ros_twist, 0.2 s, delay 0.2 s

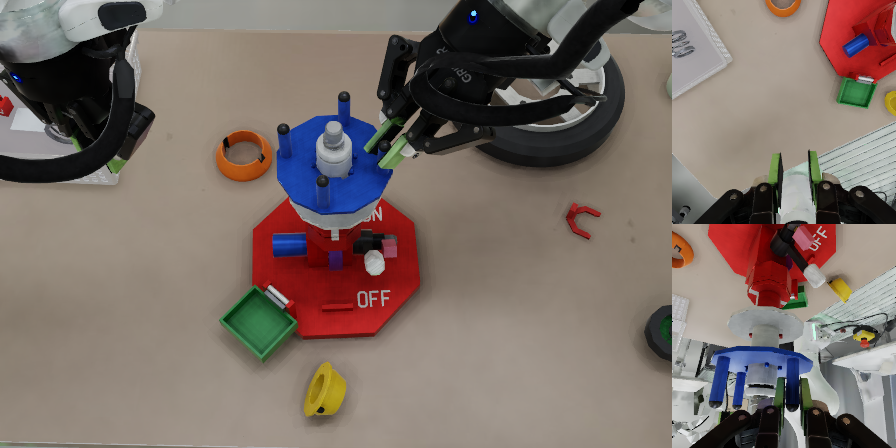R 388 -42 258, -39 59 -70, -83 -56 -1, 13. L 366 211 284, 0 0 -100, -45 -89 0, 23. Camera -13 -8 861, 47 2 -88, 2 -100 -1

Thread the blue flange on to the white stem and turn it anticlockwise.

right_twist: {linear: {x: -0.002, y: 0.000, z: -0.045}, angular: {x: 0.00, y: 0.00, z: 0.00}}
right_gripper: {position: 0.000}
left_twist: {linear: {x: 0.000, y: 0.000, z: 0.000}, angular: {x: 0.00, y: 0.00, z: 0.00}}
left_gripper: {position: 0.023}
